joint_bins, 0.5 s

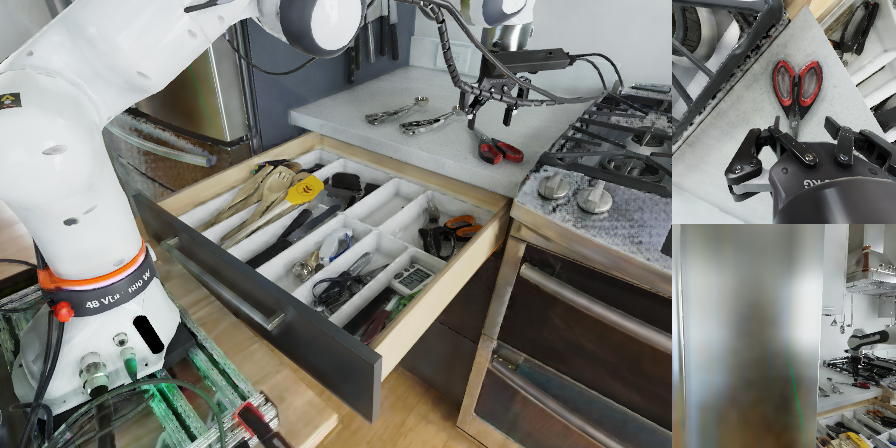R joints -16 57 13 -50 -11 110 -59, 789 -130 51, 4 -1 -100, -80 60 -4, 78. Camera -57 -524 409, 55 60 -58, 72 -69 -2

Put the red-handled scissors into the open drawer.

129 139 127 135 128 134 131 226
